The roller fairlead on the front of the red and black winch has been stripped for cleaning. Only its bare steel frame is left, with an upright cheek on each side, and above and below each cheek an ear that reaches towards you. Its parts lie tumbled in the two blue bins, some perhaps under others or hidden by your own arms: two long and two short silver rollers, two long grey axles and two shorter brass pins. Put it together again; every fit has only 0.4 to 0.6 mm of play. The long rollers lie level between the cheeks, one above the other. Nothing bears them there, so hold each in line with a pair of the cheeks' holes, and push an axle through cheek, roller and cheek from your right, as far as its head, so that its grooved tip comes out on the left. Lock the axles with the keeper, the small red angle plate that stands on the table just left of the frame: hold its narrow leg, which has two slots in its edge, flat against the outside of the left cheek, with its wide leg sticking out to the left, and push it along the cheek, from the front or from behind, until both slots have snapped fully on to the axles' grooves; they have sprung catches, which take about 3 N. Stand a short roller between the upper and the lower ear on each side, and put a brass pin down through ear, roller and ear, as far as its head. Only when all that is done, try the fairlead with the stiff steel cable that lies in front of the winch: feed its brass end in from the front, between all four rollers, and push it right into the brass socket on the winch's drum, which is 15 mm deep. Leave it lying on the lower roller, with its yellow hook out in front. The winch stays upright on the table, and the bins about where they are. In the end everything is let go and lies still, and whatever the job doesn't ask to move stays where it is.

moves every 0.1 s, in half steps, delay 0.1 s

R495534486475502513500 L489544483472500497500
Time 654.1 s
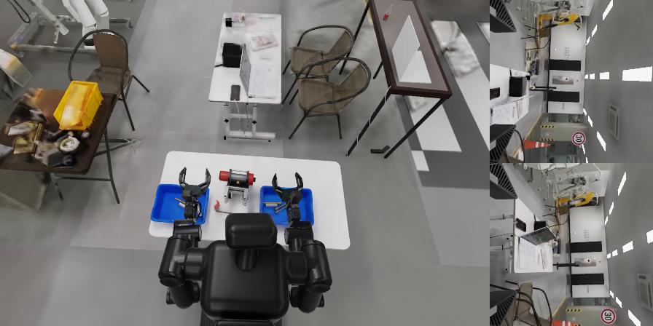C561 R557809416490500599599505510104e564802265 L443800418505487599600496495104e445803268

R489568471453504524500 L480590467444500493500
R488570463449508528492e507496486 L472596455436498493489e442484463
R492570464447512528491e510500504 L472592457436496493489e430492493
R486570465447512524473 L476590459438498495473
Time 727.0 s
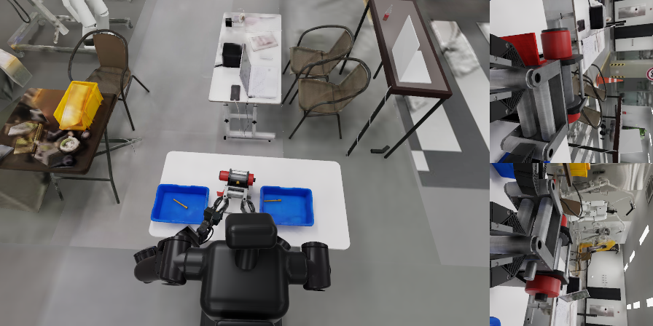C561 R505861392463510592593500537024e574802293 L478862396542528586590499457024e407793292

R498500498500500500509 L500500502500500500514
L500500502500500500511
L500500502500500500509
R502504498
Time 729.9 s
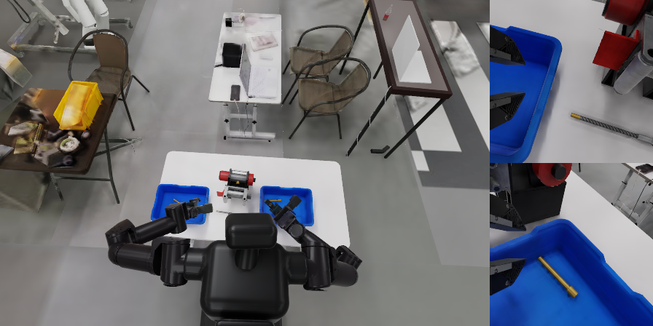C561 R542872393475577558565558451035e605789291 L438870389510586549513548413035e385766307

R554502543459544514500 L441514513472542539500
R552502544461546512500 L441514515472544537500
R556504545462548508500 L435514519470542535500
R552504544462550506500 L439516515466544532500
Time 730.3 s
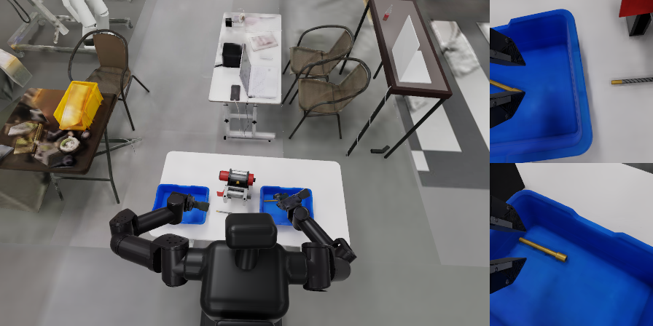C561 R555875399484592537538540417033e599791300 L426874391497596528473526407033e387763316

R544514542468546502500e437508567 L445524517473538527500
R536522540472540501500 L451534516477532521500
R519552527484524501500 L472562507485518511500
R507570524496510502500 L486582505494506506500
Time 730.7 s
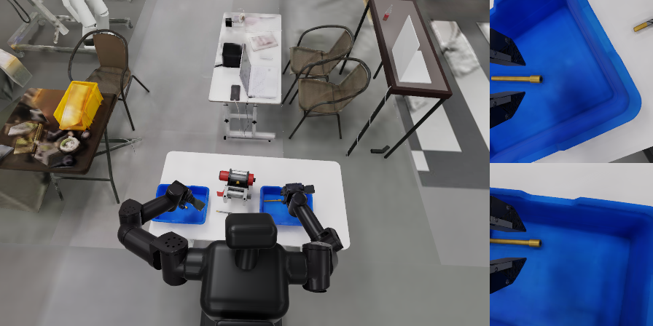C561 R564881405491598518510519402033e588792312 L417880393486598511447502415033e393763326

R500550506 L494558494
R498514504 L496522492
R496494510 L496502500
R496496504
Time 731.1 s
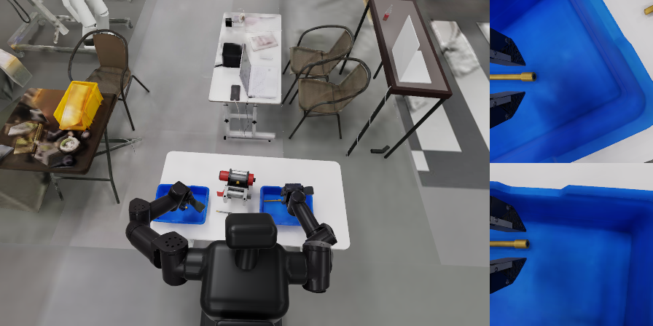C561 R565889406492598516507517402033e584792317 L415889393484598509446499416033e399768329

R496498504 Le498506492
R498498504 Le498506492
L500502496
hold
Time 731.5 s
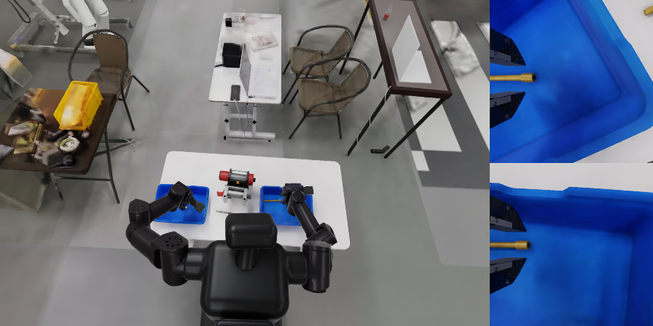C561 R564889407491598517507517402033e584792317 L416889393484598509446499416033e399768328

hold
hold
hold
hold
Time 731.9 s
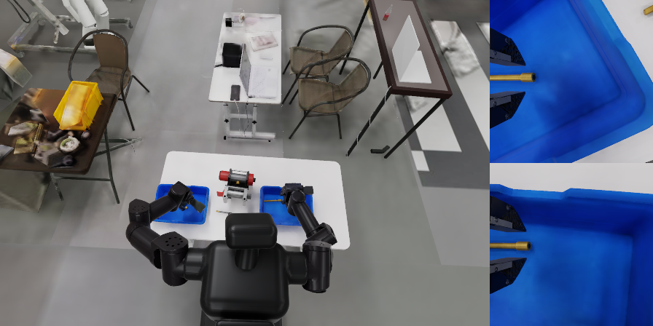C561 R564889407491598517507517402033e583792317 L416889393484598509446499416033e399769328

hold
R496518502 L500518502500498500500
R492536504 L502538504500496500500
R492550506 L506552500
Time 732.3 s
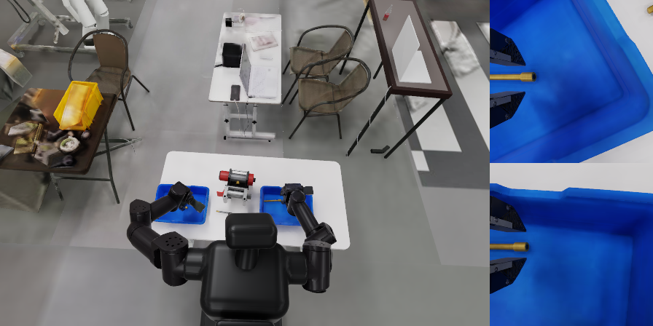C561 R564891407491598517507518402033e582791319 L415891394484598509447499415033e400770329

R496552508 L504556498
R500528506498500500490 L500534496500500500490
R498504502498500500490 L500510496500500500490
R498498502500500500469 L500500500500500500469
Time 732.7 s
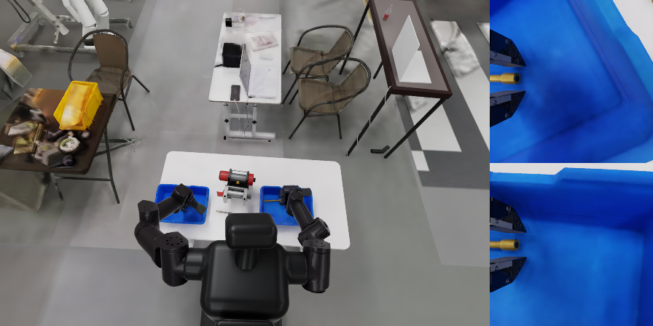C561 R564899408491598517507517402029e577790324 L416899394484598509447499415029e406774330

R498500500500500500474 L500500500500500500474
R500500498500500500484 L502500500500500500484
R498500498500500500486 L502500500500500500486
R498502498500500500486 L502500500500500500486
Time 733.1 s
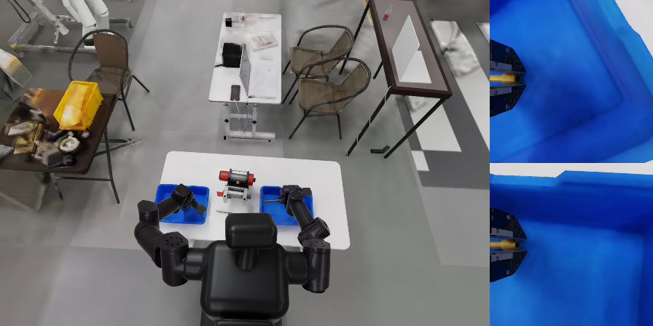C561 R563898409491598517507517402015e577790324 L416899394484598509447499415015e406774330

R500500500500500500486 L502500500500500500486
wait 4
R500458494 L500458502
R499414488 L500416502
R492388494510494498490 L504392510508494496490
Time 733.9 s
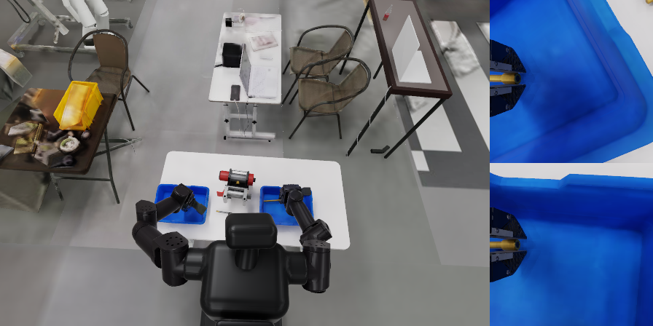C561 R563893407491598515507516402015e580791320 L416894392484598508447498415015e402772329

R484382493514486499490 L514390511512490493490
R463388486526470497490 L536408504523478483490
R451394484540460494490 L550422506533466478490
R437408473543454488490e550502420 L560438495533462472490
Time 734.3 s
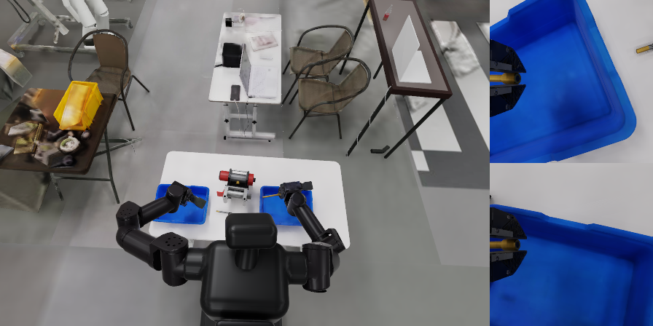C561 R558869407490595529522531407015e592792308 L420874395489598519460513409015e390763321

R433416469543452484490e543496432 L566444493534462468490
R429420471545454484490 L562444495532462465490
R433424469545456480490 L562442493530462463490
R431432467543458476490 L558440497528462459490
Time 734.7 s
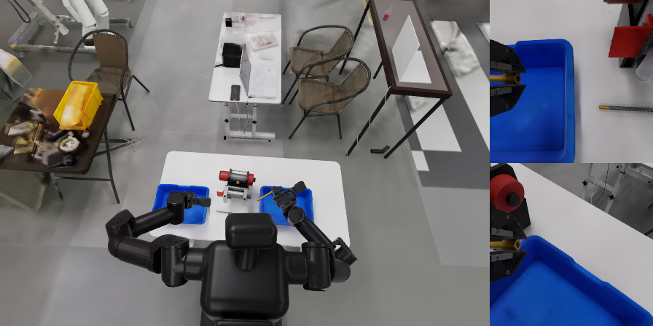C561 R545850403488582556554553435015e601791296 L434862394504591541494541409015e384762312

R429434469543460474490 L560442497528464457490e489512445
R427440471543464472490 L554440501526464455490e491512443
R429444471546466468490 L556444493522466453490
R427450471546470466490 L552442498522470451490
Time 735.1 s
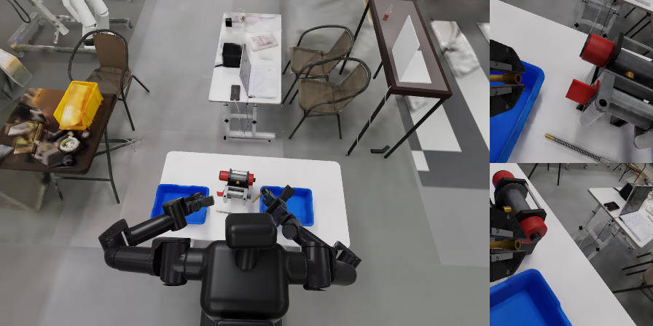C561 R532835399486562578579554472015e604790291 L447850394518577561534553422015e382764302

R427456471544472464490 L554444499522472449490
R425462470544476462490 L548446498518472449490
R429466475544480462490e466522492 L554448495517476445490
R429474475542484460490e458526494 L554446497517480443490
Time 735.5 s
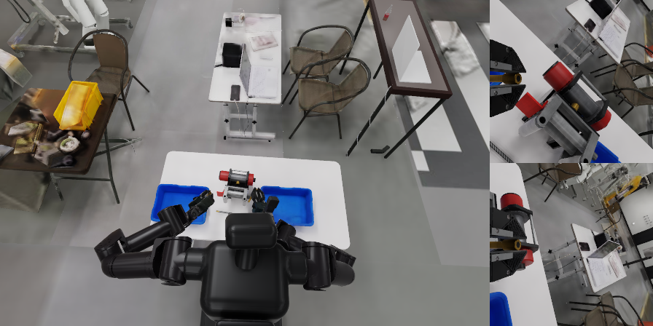C561 R518825394484535592595532504015e601792290 L460837394531557576568544440015e381765293

R431480475542488460490 L550452492513482443490
R448496492534492468490 L550452496511484442490
R463508510523494477490 L552452498511488442490
R485514513513498489490 L540472510508492456490
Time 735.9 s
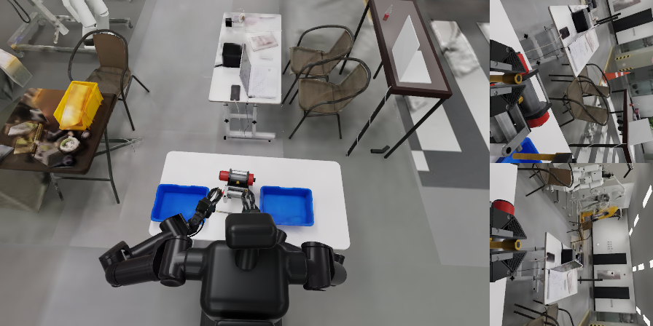C561 R506821391483513598599503517015e594796290 L472825393541532585587515453015e385772286

R494518506 L527494519505494470490e547556478
R498512502 L511510517503496486490e535538486
R498504500 L498518508
L494512504
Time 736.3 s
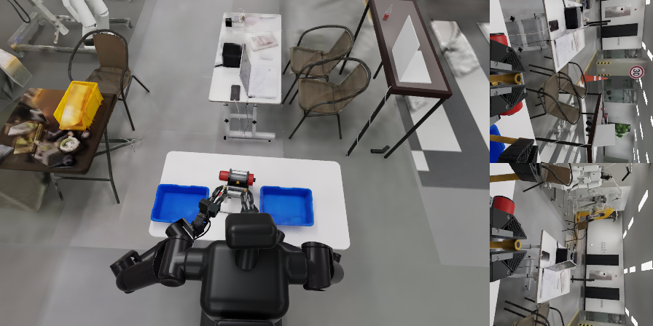C561 R505824392483510598599500517015e591797292 L478824395544522587590499456015e393781281

L498504502
hold
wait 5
R500502496 L498502500
R502504494498500502490 L496506500
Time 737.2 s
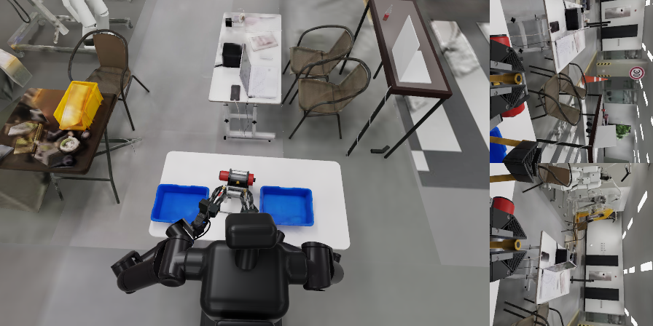C561 R505824392483510598599500517015e591797292 L477825396543522588590500456015e393782281

R502508494 L496508500
R502508498 L498508500
R502506500 L500506498
L502504498
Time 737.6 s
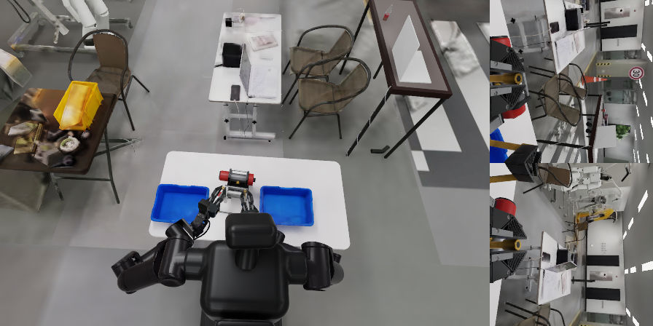C561 R505825391483511598599501517015e591797291 L477826396543521588590500456015e394782281

hold
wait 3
R500502500 L500504500500500502490
R500506502498500498490 L502508500498500504490
R500508502 L502508500
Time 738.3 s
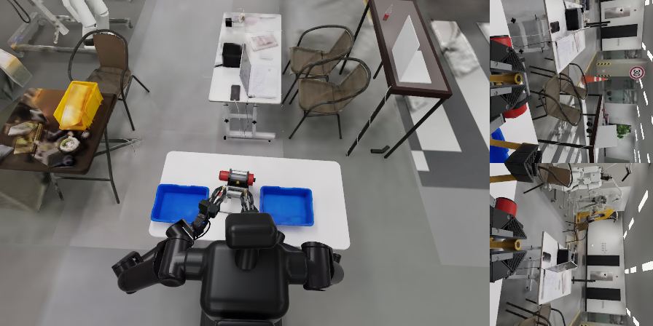C561 R505826391483511598599501517015e591798291 L477827396543522588590500456015e394782281

R502506502 L502506498
R500508500 L498508500
R500510498 L496510502
R500510500 L498514500
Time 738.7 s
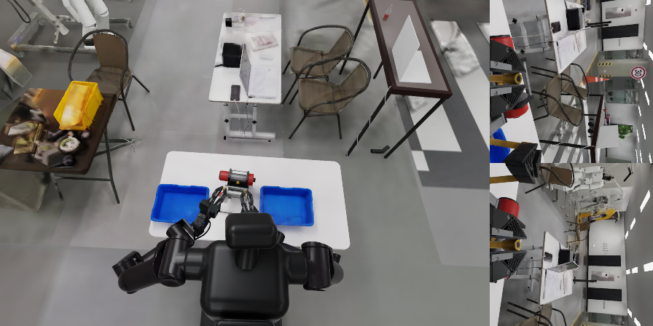C561 R505827391483512598599500517015e591798291 L477828396543522587590501456015e394783281

R500512502 L498516500
R500514500 L500518500
R500516500 L500518500
R500512500 L500514500
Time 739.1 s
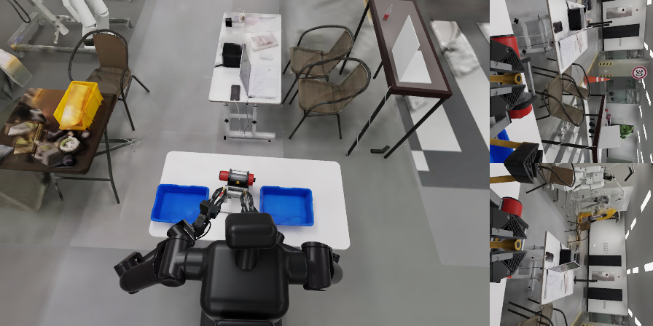C561 R505829392483512598599500517015e590798291 L477831396543523587590501456015e395784281

R500512500 L500512500
R500512500 L500512500
R500516500 L500514500
R500516500 L500516500
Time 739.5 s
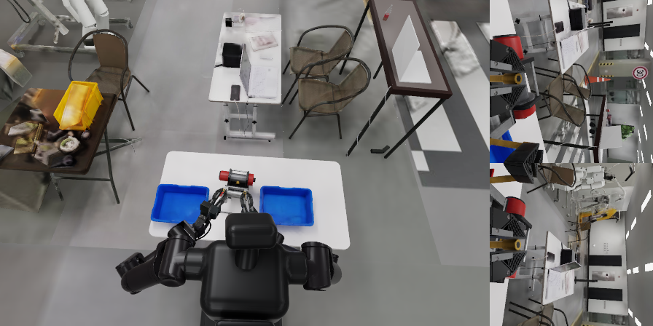C561 R505832392483512598599500517015e588799291 L477833396543523587590501456015e397785281

R500516500 L500516500
R500514500 L500514500
R500514500 L500514500
R500514500 L500514500
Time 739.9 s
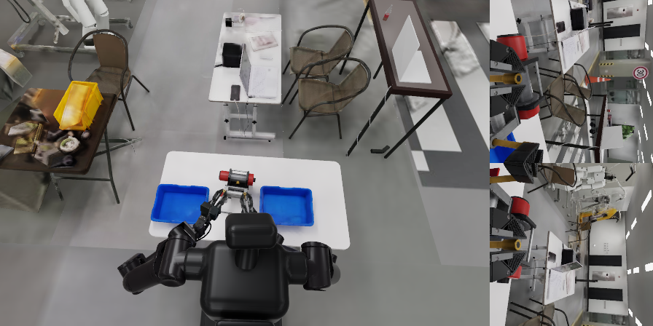C561 R505835392483512598599500517015e587799291 L477836396543523587590501456015e398786281

R500510500 L500510500
R500510500 L500510500
R500512500 L500512500
R500516500 L500514500
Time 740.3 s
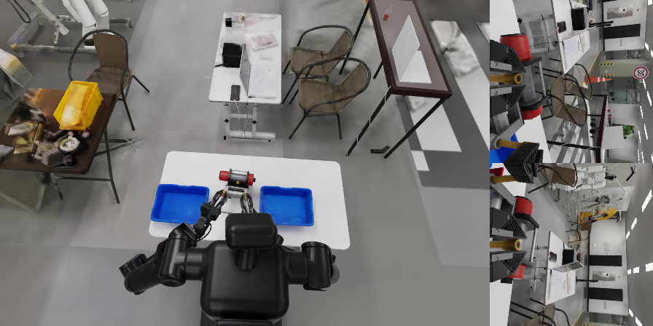C561 R505837392483512598599500517015e586800291 L477838396543523587590501456015e399787281

R500516500 L500514500
R500516500 L500516500
R500514500 L500516500
R500514500 L500514500
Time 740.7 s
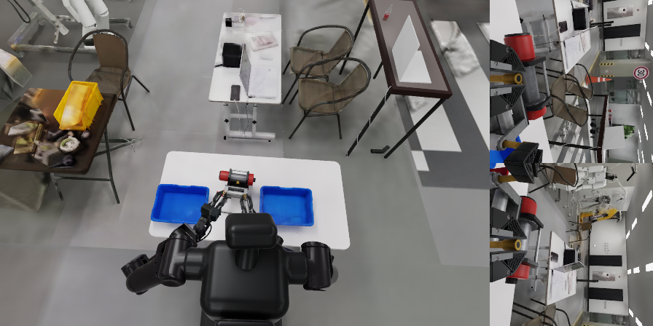C561 R505840392483512598599500517015e584800291 L477841396543523587590501456015e401789281

R500514500 L500514500
R500510500 L500510500
R500510500 L500510500
R500512500 L500512500
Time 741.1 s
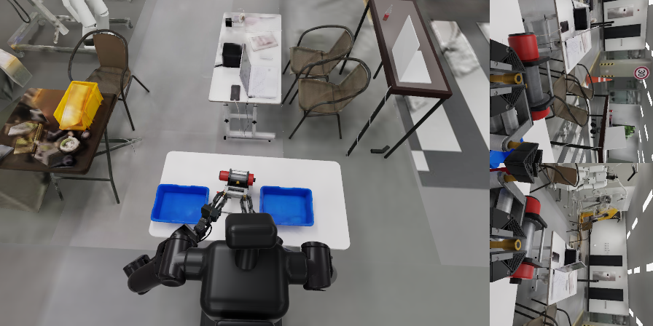C561 R505843392483512598599500517015e583801291 L477844396543523587590501456015e402790281

R500514500 L500514500
R500514500 L500516500
R500516500 L500516500
R500516500 L500514500
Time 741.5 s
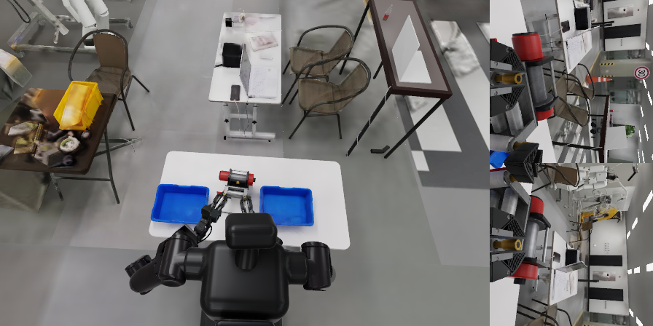C561 R505846392483512598599500517015e581801291 L477847396543523587590501456015e404791281

R500516500 L500514500
R500500500500500500490 L500500500
L500500500
hold
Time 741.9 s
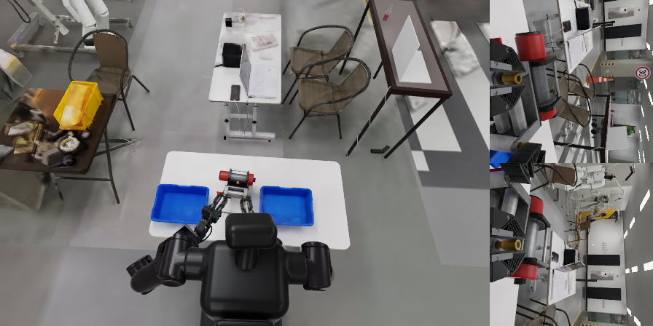C561 R505846392483511598599501517015e580801291 L477848396543523587590501456015e405791281

hold
hold
hold
R500502498504500500490 L500506500
R500502496 L500512500502500500490
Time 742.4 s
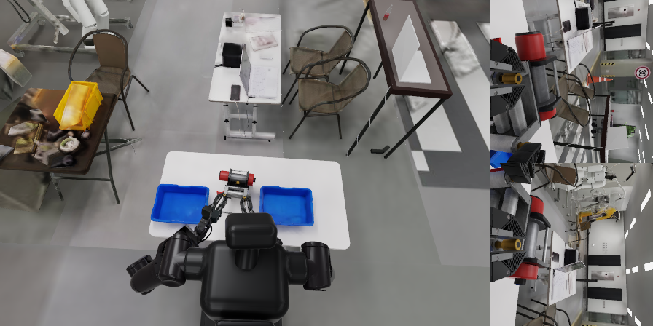C561 R505846392483510598599501517015e580801291 L477848396543523587590501456015e405791281

R500502496504500500490 L500512502
R500500498498500498490 L500508502
R498502500490500494490
R500498500492500502490
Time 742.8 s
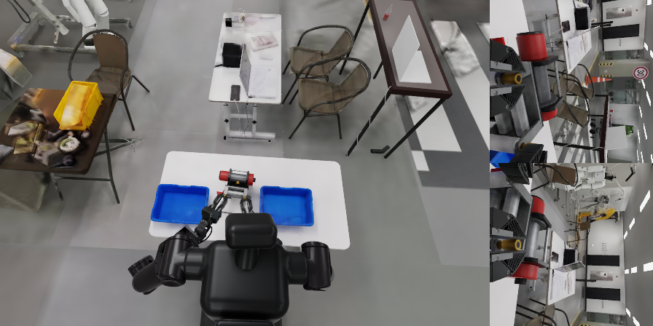C561 R505847391483512598599499517015e580801290 L477850396543522588590501456015e406792281

R502498500498500510490
R502500498504500506490
R500500498508500498490
R500506498506500496490
